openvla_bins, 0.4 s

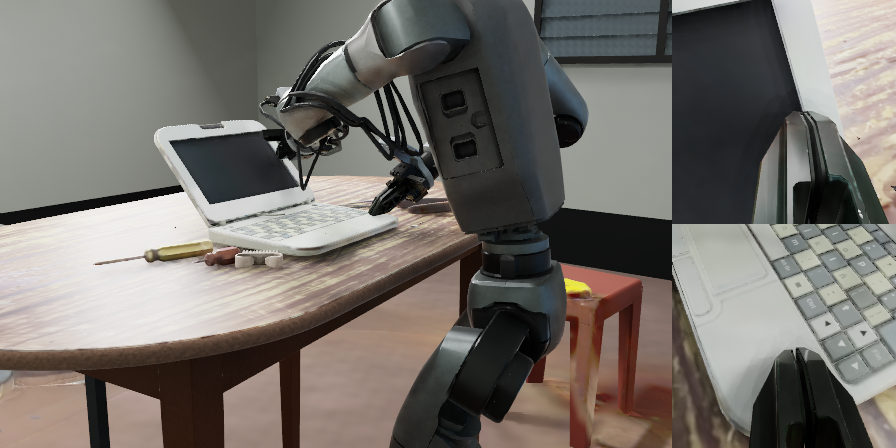R 65 -21 1170, -73 62 -28, -49 -21 85, 0. L -96 -124 1262, -43 21 88, 88 -11 46, 0. Camera 253, 0 -98 -21

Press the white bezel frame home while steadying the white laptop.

127 128 128 128 129 128 125 130 126 126 128 128 128 0
